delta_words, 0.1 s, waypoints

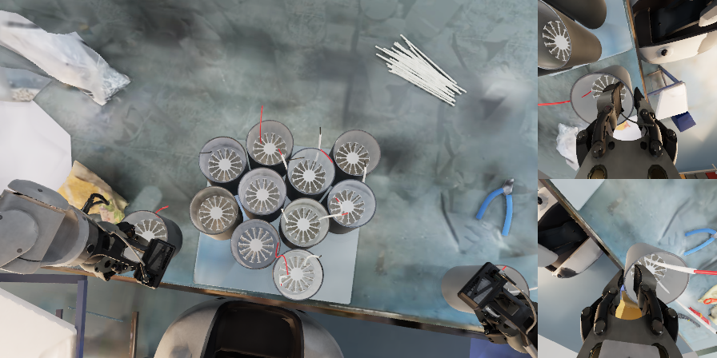R 371 765 -62, -24 94 24, 72 1 69, 16. L -231 753 19, 30 94 -13, -38 0 -92, 16. Camera 928, 0 98 21, 100 0 0

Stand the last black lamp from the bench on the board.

R left 1 up 4 away 3 tipaway 0 close 16 L right 20 near 15 cw 7 close 16
